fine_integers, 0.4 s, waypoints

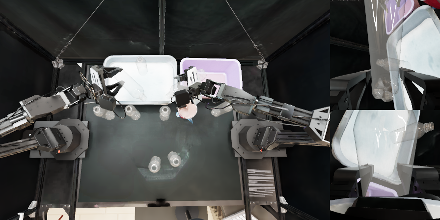R 239 -72 207, 40 60 -69, 70 29 65, 37. L 245 160 255, 54 -73 -41, -53 8 -84, 50. Camera -2 0 857, 18 -3 -98, 0 -100 3
23851,-7170,20690,13903,24772,12060,3680,24457,16035,25488,-12501,22036,-16195,5016

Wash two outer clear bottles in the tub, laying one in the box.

31947,-5028,22989,7292,23371,5012,2466,32850,20723,24456,-7035,22526,-8006,2509
